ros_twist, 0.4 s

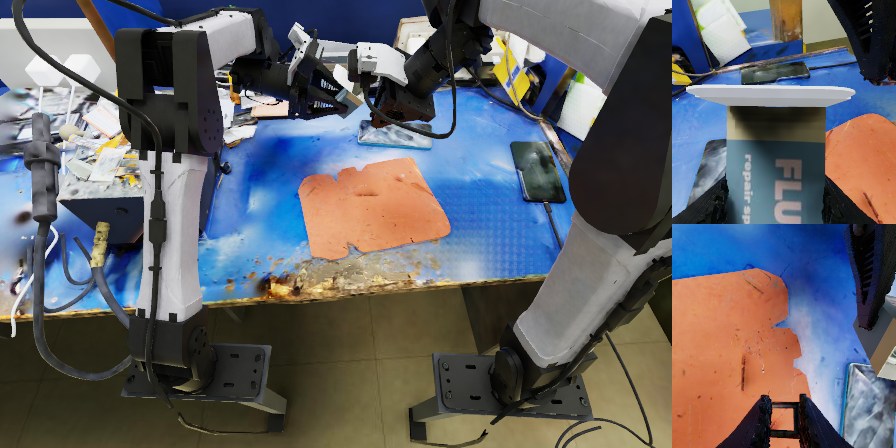R 366 -35 180, 12 53 -84, 99 5 17, 16. L 442 26 153, -13 -97 -22, -98 15 -9, 37. Camera -75 1 562, 53 5 -85, 5 -100 -3

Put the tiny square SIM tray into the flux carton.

right_twist: {linear: {x: 0.072, y: -0.021, z: 0.032}, angular: {x: 0.04, y: -0.05, z: -0.02}}
right_gripper: {position: 0.009}
left_twist: {linear: {x: 0.000, y: 0.000, z: 0.000}, angular: {x: 0.00, y: 0.00, z: 0.00}}
left_gripper: {position: 0.034}
